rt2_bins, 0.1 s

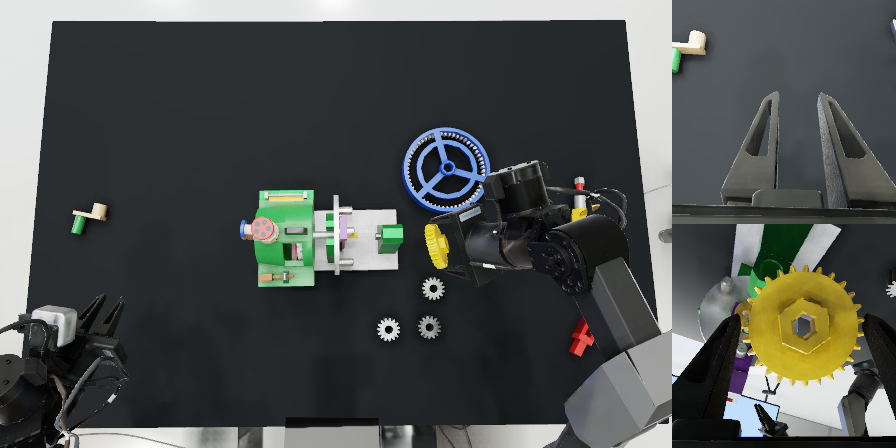R 387 -160 169, 7 45 -89, -91 -33 -24, 71. L 297 340 191, 78 -12 -61, -15 -99 0, 21. Camera 325 3 853, 14 0 -99, 0 -100 0

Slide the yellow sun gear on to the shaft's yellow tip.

0 130 137 128 135 134 122 173 128 128 128 128 128 128 197
